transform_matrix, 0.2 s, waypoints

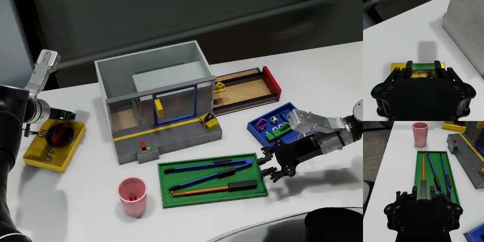R 394 -155 87, 10 86 -51, 99 -11 0, 24. L 684 280 75, 55 -31 -78, -49 -87 -1, 34. Camera -133 180 951, 63 -16 -76, -25 -97 0
right matrix: 0.054 0.994 0.097 0.394 0.506 -0.111 0.855 -0.155 0.861 0.003 -0.509 0.087; gripper: 0.024
left matrix: 0.673 -0.494 0.551 0.684 -0.386 -0.870 -0.308 0.280 0.632 -0.005 -0.775 0.075; gripper: 0.034

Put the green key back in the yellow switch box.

right matrix: 0.053 0.994 0.097 0.394 0.505 -0.110 0.856 -0.155 0.861 0.003 -0.508 0.087
left matrix: 0.673 -0.493 0.552 0.681 -0.386 -0.870 -0.307 0.281 0.631 -0.007 -0.776 0.079; gripper: 0.049
